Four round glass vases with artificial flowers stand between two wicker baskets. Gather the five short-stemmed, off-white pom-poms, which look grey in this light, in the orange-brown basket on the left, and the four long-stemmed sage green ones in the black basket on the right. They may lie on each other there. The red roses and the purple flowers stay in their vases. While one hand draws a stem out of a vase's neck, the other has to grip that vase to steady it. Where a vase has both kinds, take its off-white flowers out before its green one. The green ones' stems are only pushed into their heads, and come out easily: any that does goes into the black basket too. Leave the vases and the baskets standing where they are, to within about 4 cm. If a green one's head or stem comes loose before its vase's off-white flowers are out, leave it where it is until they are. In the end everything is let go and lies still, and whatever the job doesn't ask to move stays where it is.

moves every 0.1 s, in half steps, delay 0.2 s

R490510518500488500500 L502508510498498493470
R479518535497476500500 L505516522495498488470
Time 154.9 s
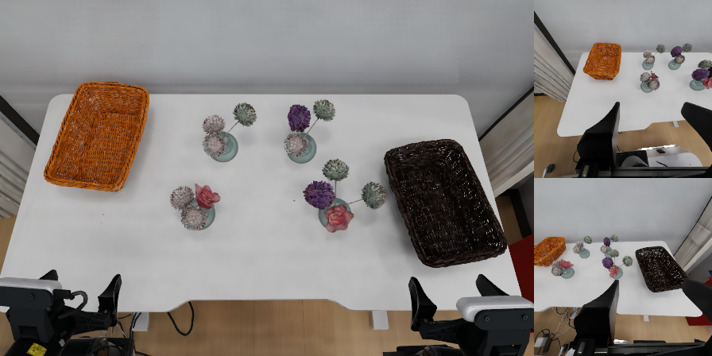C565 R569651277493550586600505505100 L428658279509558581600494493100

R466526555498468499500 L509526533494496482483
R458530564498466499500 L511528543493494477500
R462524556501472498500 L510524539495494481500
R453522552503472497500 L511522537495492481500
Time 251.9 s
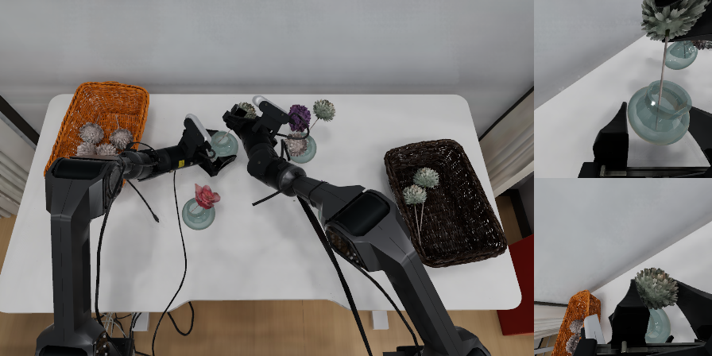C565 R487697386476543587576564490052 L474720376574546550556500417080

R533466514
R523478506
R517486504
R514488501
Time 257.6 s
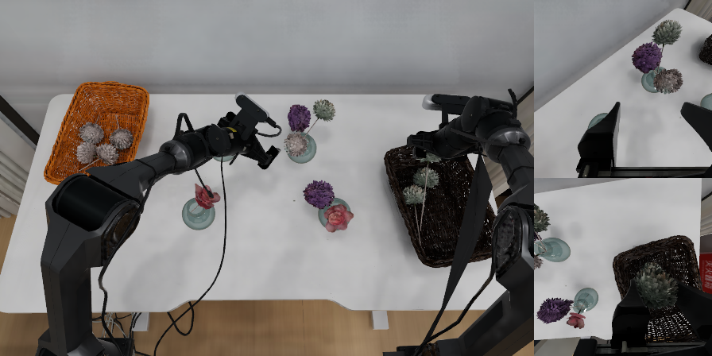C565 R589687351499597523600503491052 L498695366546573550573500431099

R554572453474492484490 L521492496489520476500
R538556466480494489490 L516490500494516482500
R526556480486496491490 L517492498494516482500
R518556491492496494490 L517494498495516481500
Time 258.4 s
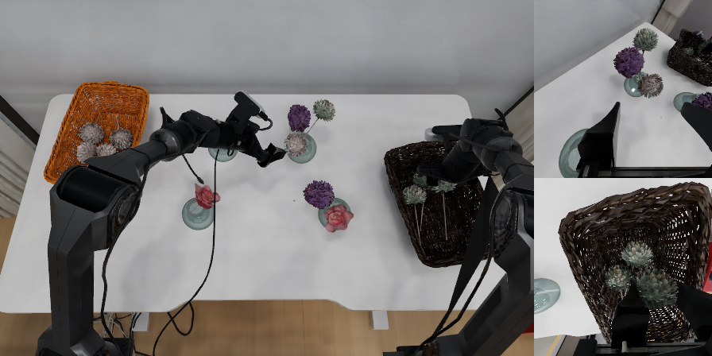C565 R602702340511599504599489497052 L503696365568566531558476422099

R506534502 L515494504500508490500
R505532504 L515496504500508490500
R506532502 L515496504500508490500
R504532501 L512496504500508490500
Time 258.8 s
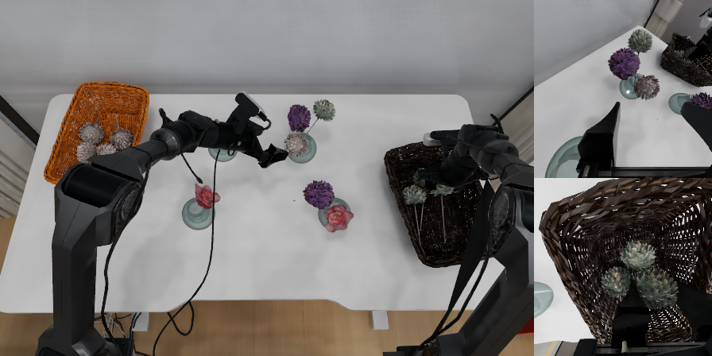C565 R603707340511599504599489498052 L505696364574562526553470420099

R504532501 L513496506500506490500
R504528501 L509494505502506491500
R503522503 L506492505502504494500
R503516503 L503490505
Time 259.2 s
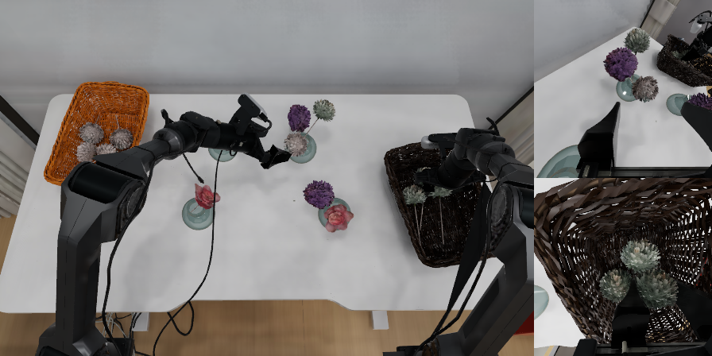C565 R603710340511599504599489498052 L507698364577559523549467419099

R504514501 L501488506
R504514501 L501488506
R503514503 L501488506
R502512501 L501490506
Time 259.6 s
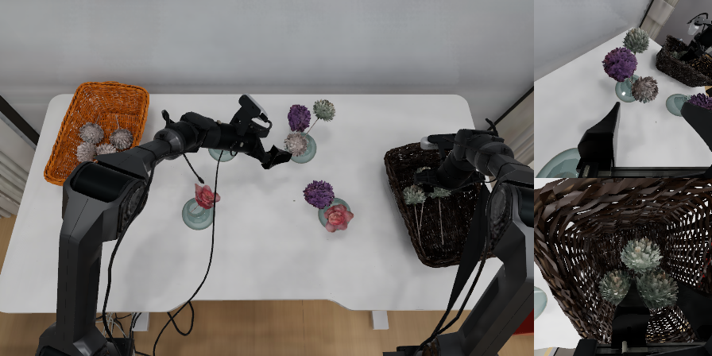C565 R603711340511599504599489498052 L507698364578558522548467419099

R502506501 L500494503
hold
hold
hold
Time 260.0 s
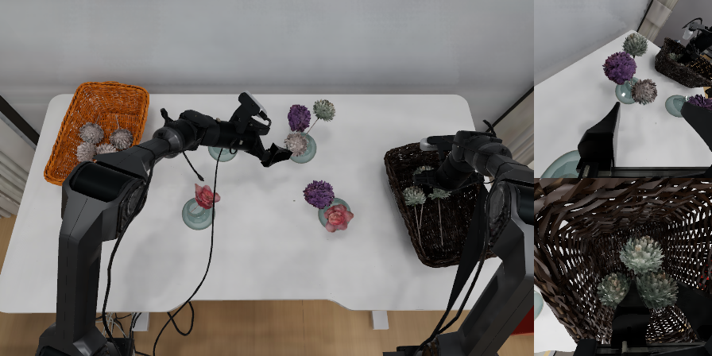C565 R603713340512599503599488498052 L507697365579557522547467418099

hold
R500500500498500499540
R500500500500500497540
R499500502500500500538
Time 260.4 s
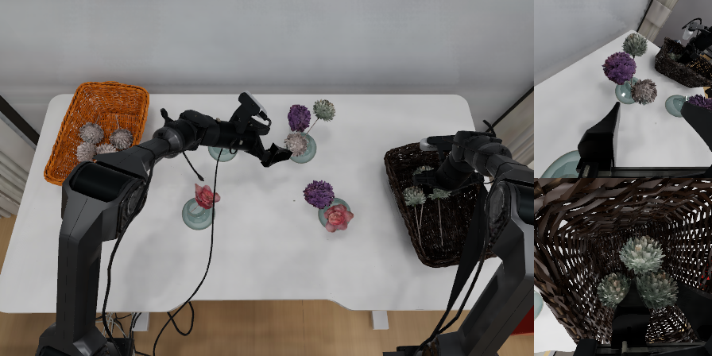C565 R603713340512599503599488498056 L507697365579557522547467418099

R497500500500500500518
R496500499500498500505
hold
hold
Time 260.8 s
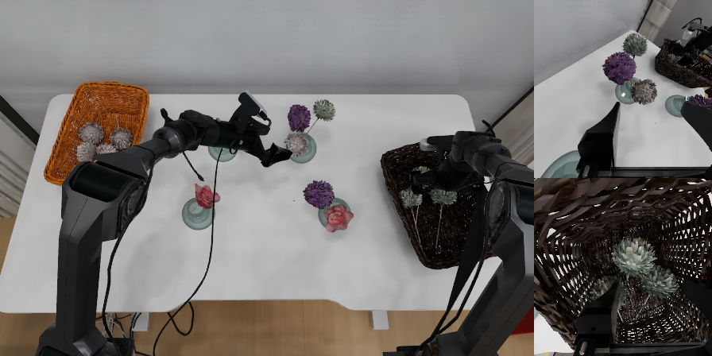C565 R604713340513599503599487498098 L507697365579557522547467418099

hold
R498480499
R497460497
R492436501503498500500
R486420504506496499500
R467408522518490497500
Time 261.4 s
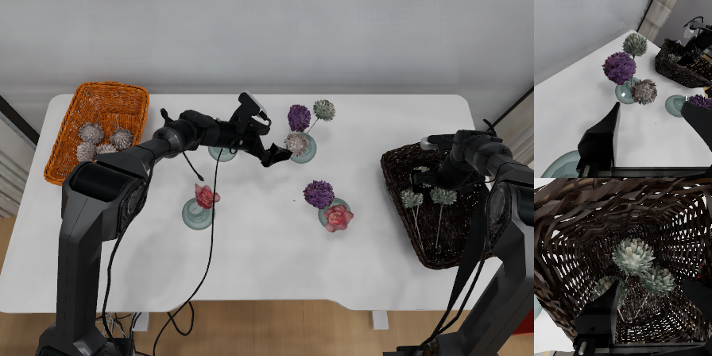C565 R604710340513599504599487498099 L507697365579557522547467418099

R448402535529482496500
R432422542535478495500
R425446542538478495500
R445470533528484497500
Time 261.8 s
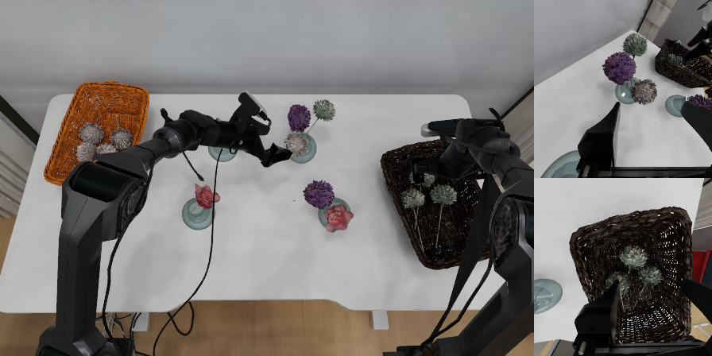C565 R598697344514598514599485503099 L507697365579557522547467418099

R445482533529484496500
R438486535532482495500
R449488531528484497500
R441492534530480498500
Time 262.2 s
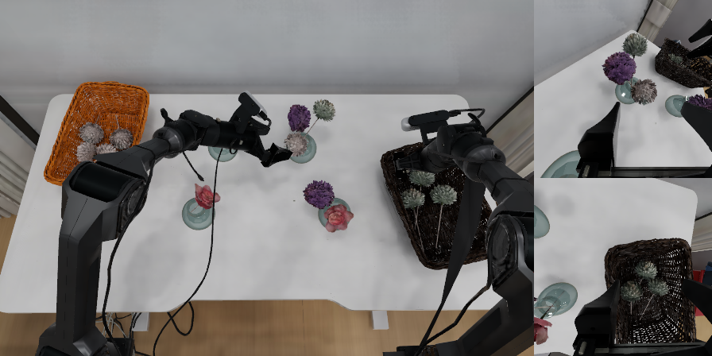C565 R588693349514594531598482511099 L507697365579557522547467418099

R434494536531478500500
R446494531527484502500
R439494533529478503500
R431500537530474504500
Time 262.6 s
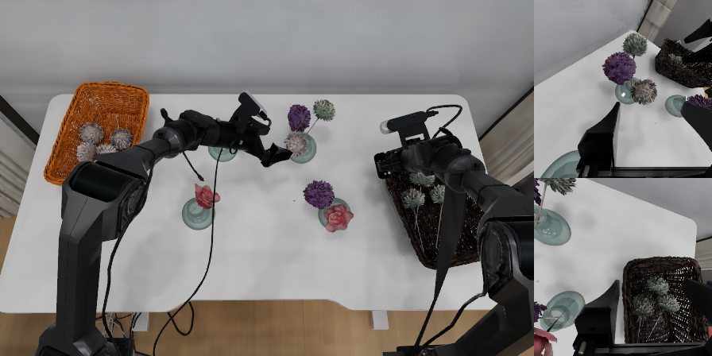C565 R577694353510588546596479520099 L507697365579557522547467418099

R448500529523480503500
R442506530522476508500
R438512532522470511500
R431518534521464515500
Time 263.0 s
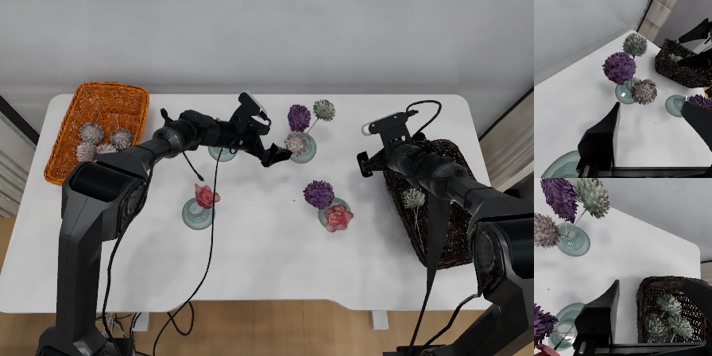C565 R568695359502581559593477528099 L507697365579557522547467418099

R430522535520460516500
R432524532516458521500
R435524532514458521500
R444518534512460523500
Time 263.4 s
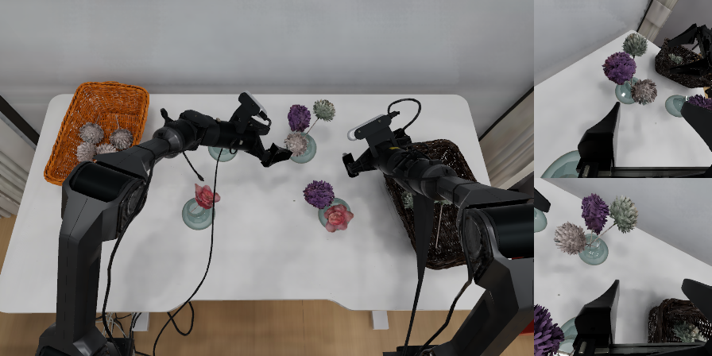C565 R559698363487574566589479541099 L507697365579557522547467418099

R448518535512460523500
R449520531511460524500
R451524525508458525500
R450526516507462523500
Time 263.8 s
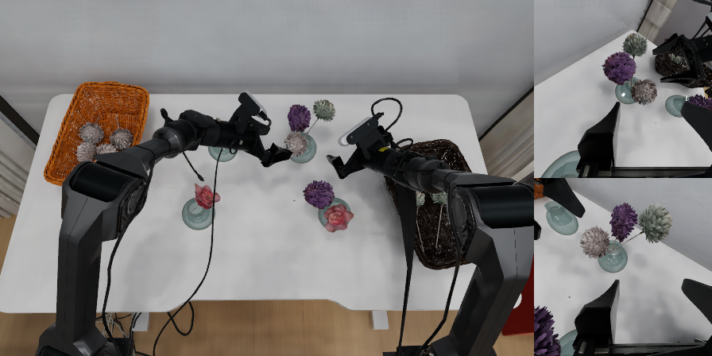C565 R548705368460567563577488562099 L507697365579557522547467418099

R453524510504466521500
R458518507503472518500
R474506507503482513500
R479502506504490508500
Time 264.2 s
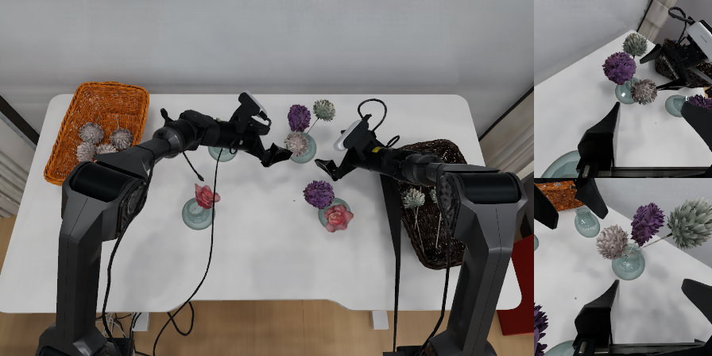C565 R539712370440560553564496577099 L507697365579557522547467418099

R484500507505494507500
R482502509505494507500
R481500508505494507500
R482498509505496507500
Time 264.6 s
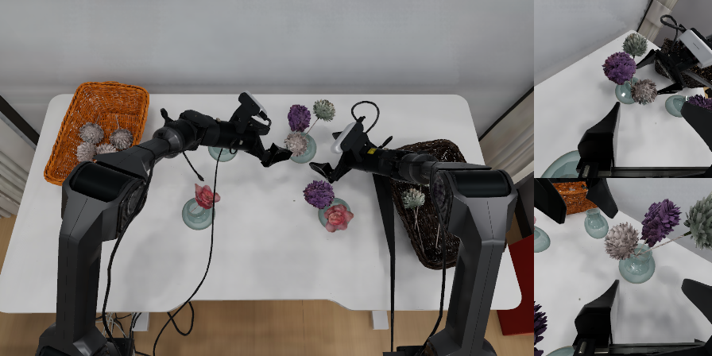C565 R536714370434557549559499581099 L507697365579557522547467418099

R481496508505496507500
R480496509503496505500
R482494509503496505500
R488492508505498504500
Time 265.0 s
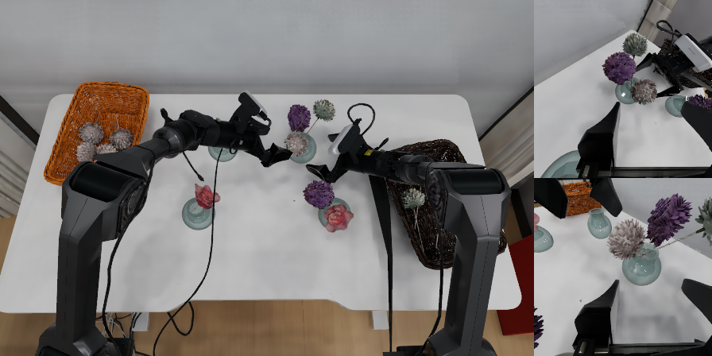C565 R534716369431555547557500582099 L507697365579557522547467418099

R494492508
R496490507
R496490507
R496490507
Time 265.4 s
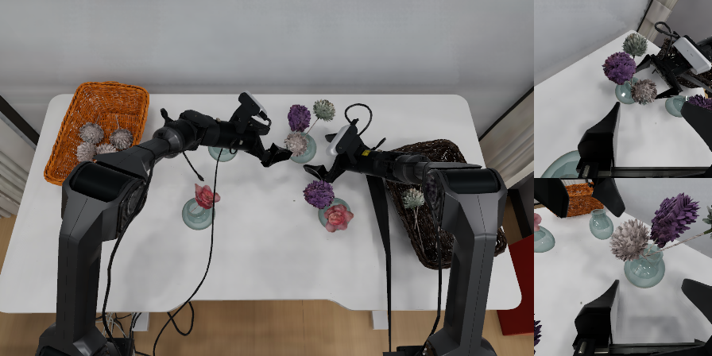C565 R532716370430554546556501583099 L507697365579557522547467418099

R496490507
R498494506
R499496504
hold
hold
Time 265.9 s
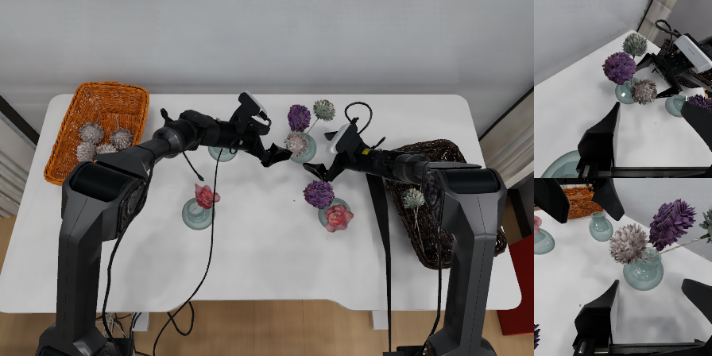C565 R532715371430553547556500583099 L507697365579557522547467418099

hold
hold
R486510507 L519514505500500500471
R476518514 L535524511500500500471
R470522514498498499500 L545530511500500500484
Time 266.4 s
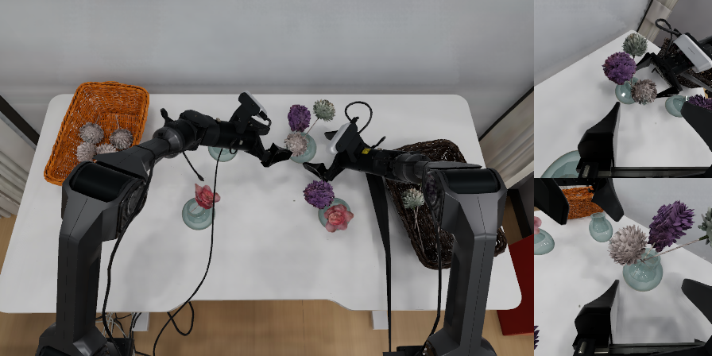C565 R532715371430553547556499583099 L507697365579557522547467418093

R478518511 L538522508
R487516513 L531518510
R491518511 L525514510
R494518511 L522514511
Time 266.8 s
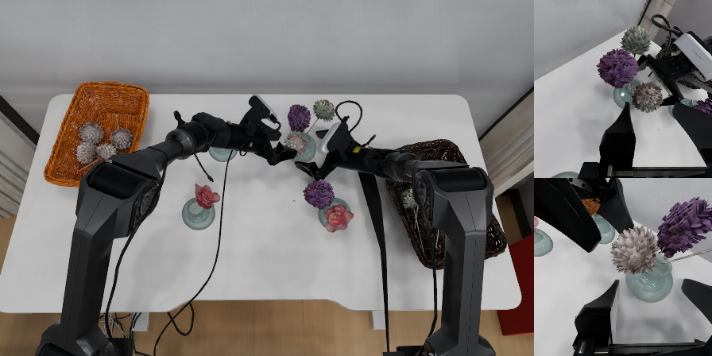C565 R527717373428552546554499584099 L513701366579557521546466418071

R495518509 L521514509
R496514507 L519512508
R498514509 L518510507
R498512509 L518510507
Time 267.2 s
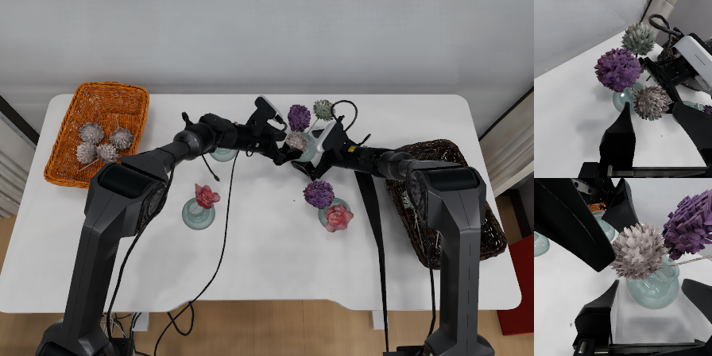C565 R524719374428552546553499585099 L516704367580557521546466418071

R498512509 L518510507
R499510507 L512508504
R503508505 L507506504
R505508504 L503502503
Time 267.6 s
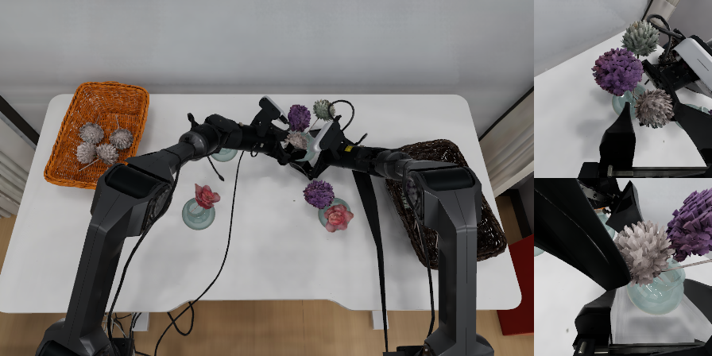C565 R523720375428552546553499585099 L519705368580556521546465418071

R507508504 L502502504
R507506504 L502502504
R507506504
R506506502
R503502503
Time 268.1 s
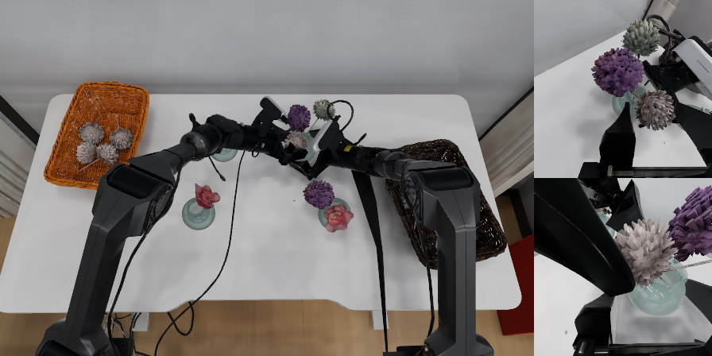C565 R523721375428553546554499584099 L519705368580557522547466418071

hold
hold
hold
hold
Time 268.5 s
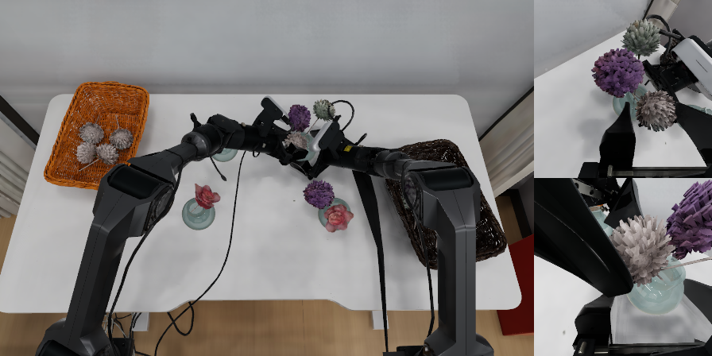C565 R524721376429554546555499584099 L519705368579557522547467418071

R500500500502500501470 L500500500498500499460
R500500500502500501470 L500500500498500499460
R498500499500500500483 L500500500500500500472
R501500498500500500490 L498500499500500500481
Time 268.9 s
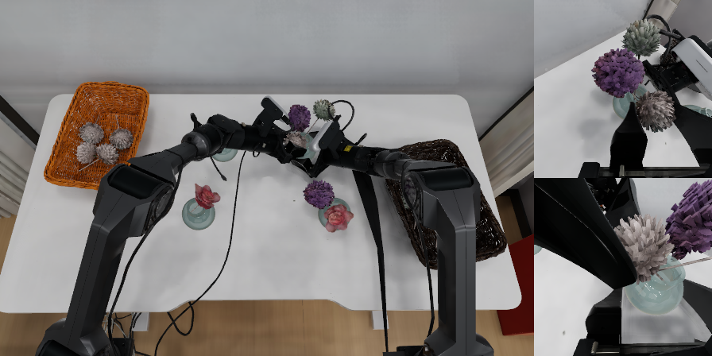C565 R524721376429553547555500584085 L519705368579557522547467418057

R501500498499500502490 L498500499500500500481
R501500498500500500490 L498500499500500500481
L489484486
L479470472
L472460464
